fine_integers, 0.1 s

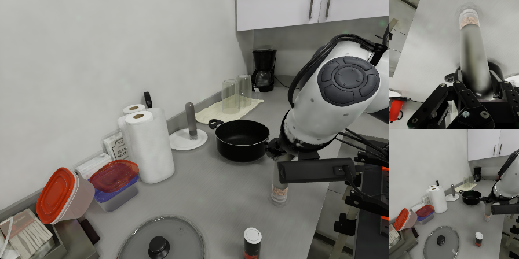R 376 102 197, 32 -51 -80, 82 57 -3, 46. Camera 250 595 549, 60 -65 -46, -77 -63 -11
37594,10195,19660,11738,22681,-4318,4560

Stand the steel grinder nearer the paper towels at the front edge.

36940,10646,18438,11801,22751,-3807,477
